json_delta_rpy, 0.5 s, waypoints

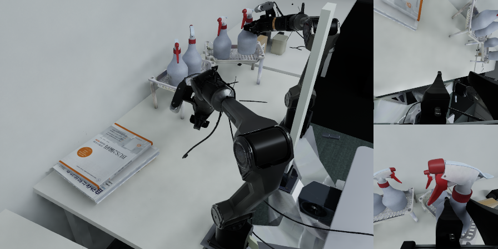R 320 -530 294, 90 -27 -34, -27 -96 3, 35. L 205 82 243, 30 -47 -83, 10 -85 52, 60. Camera -174 795 834, 41 -67 -62, -85 -52 0

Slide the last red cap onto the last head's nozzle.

{"right": {"position": {"x": 23.4, "y": -53.3, "z": -8.1}, "rotation": {"roll": -1.0, "pitch": -2.8, "yaw": -1.8}, "grip": 0.00}, "left": {"position": {"x": 0.0, "y": 0.0, "z": 0.1}, "rotation": {"roll": 0.0, "pitch": -0.1, "yaw": 0.0}}}
